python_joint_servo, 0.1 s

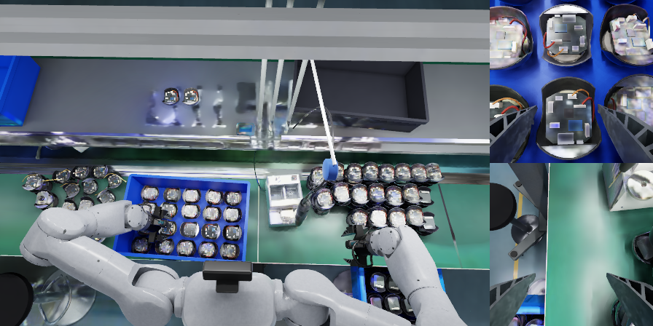R joints -59 35 18 -117 26 -19 51, 155 -401 145, 1 34 -94, 100 0 1, 79. L joints 137 37 -75 -113 -39 -12 -18, 226 300 25, -2 -36 -93, -100 5 0, 71. Camera 71 -45 1254, 35 2 -94, 2 -100 -1
right.servo_j([-1.022, 0.603, 0.314, -2.045, 0.456, -0.334, 0.887])
right.gripper.move(0.079)
left.servo_j([2.396, 0.639, -1.303, -1.966, -0.684, -0.205, -0.310])
left.gripper.move(0.071)

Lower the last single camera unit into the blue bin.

right.gripper.move(0.080)
left.servo_j([2.269, 0.680, -1.223, -2.020, -0.712, -0.221, -0.338])
left.gripper.move(0.069)
